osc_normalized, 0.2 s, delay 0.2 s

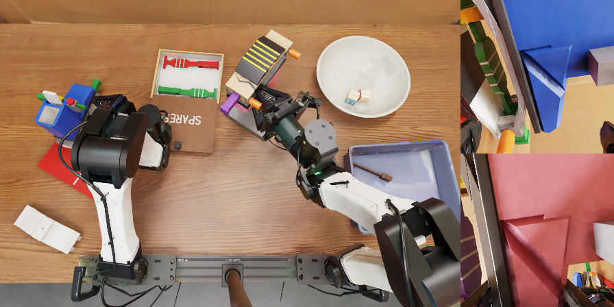R 380 -42 228, 80 61 -2, -12 12 -99, 45. L 402 362 94, 38 92 -3, 18 -4 98, 78. Camera 55 23 816, 30 -1 -95, 0 -100 1

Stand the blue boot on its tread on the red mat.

[-0.001, 0.000, -0.002, -0.003, 0.004, 0.001, 1.00, 0.000, 0.000, 0.000, 0.000, 0.000, 0.000, -0.61]
